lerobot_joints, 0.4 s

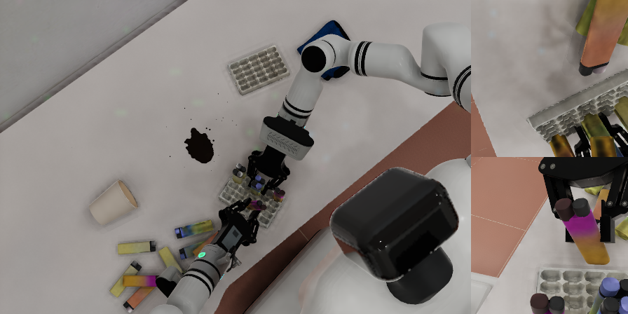R joints 38 106 -125 -47 95 64 -102, 262 -35 21, -16 62 -76, 97 25 0, 26. L joints -7 -93 141 83 65 27 -235, 233 25 81, 20 -80 -57, 93 -3 37, 22. Camera 117 178 1203, 18 -18 -97, -70 -71 0
{"right_j1.pos": 38.5, "right_j2.pos": 106.4, "right_j3.pos": -125.3, "right_j4.pos": -46.7, "right_j5.pos": 94.8, "right_j6.pos": 64.3, "right_j7.pos": -101.7, "right_grip.pos": 41, "left_j1.pos": -7.3, "left_j2.pos": -92.8, "left_j3.pos": 140.5, "left_j4.pos": 82.6, "left_j5.pos": 64.9, "left_j6.pos": 27.5, "left_j7.pos": -235.1, "left_grip.pos": 35}

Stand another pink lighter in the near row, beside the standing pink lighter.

{"right_j1.pos": 38.5, "right_j2.pos": 106.4, "right_j3.pos": -125.3, "right_j4.pos": -46.7, "right_j5.pos": 94.8, "right_j6.pos": 64.3, "right_j7.pos": -101.7, "right_grip.pos": 43, "left_j1.pos": -3.9, "left_j2.pos": -101.3, "left_j3.pos": 139.6, "left_j4.pos": 71.3, "left_j5.pos": 54.0, "left_j6.pos": 33.8, "left_j7.pos": -239.9, "left_grip.pos": 0}
